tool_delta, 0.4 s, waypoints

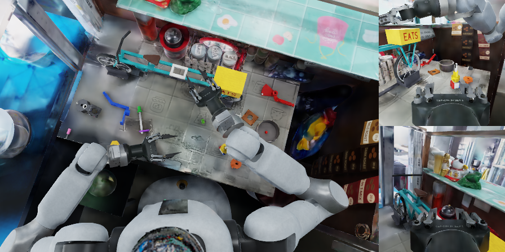R 14 915 339, -48 25 84, 83 -18 52, 41. L -42 1049 119, 94 28 20, 21 0 -98, 59. Camera 1182, 0 98 18, 100 0 0

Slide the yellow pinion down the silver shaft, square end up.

R490462506514480483501 L499513526491501502499
